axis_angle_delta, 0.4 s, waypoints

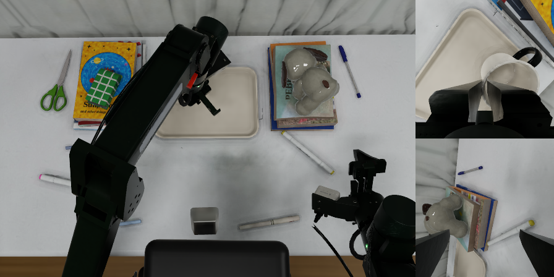R 287 -276 132, 80 -5 -60, -59 -18 -78, 83. L 465 74 86, 12 13 -98, 74 65 18, 7. Camera 156 9 843, 26 2 -97, 2 -100 -1

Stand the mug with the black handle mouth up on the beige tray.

right position: 0.0 0.0 0.0; rotation: 0.66 -0.61 -0.44 0.1; gripper: 8.4
left position: 0.0 0.0 -1.4; rotation: 0.07 -0.01 1.00 0.2; gripper: 0.0
